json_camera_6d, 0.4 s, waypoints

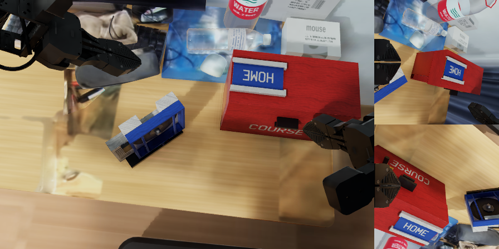R 243 8 637, -27 -15 95, -38 -89 -25, 0. L -107 -118 637, 70 13 70, 15 93 -33, 2. Camera 835, 0 -33 -94
{"right": {"position": [0.243, 0.008, 0.637], "rotation": [-0.884, 0.430, -0.185, -0.380, -0.890, -0.251], "gripper": 0.000}, "left": {"position": [-0.107, -0.118, 0.637], "rotation": [0.698, -0.335, -0.633, 0.152, 0.933, -0.327], "gripper": 0.002}}

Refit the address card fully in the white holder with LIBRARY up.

{"right": {"position": [0.237, -0.091, 0.652], "rotation": [-0.917, 0.374, -0.139, -0.330, -0.906, -0.265], "gripper": 0.000}, "left": {"position": [-0.107, -0.118, 0.637], "rotation": [0.698, -0.335, -0.634, 0.151, 0.933, -0.327], "gripper": 0.002}}
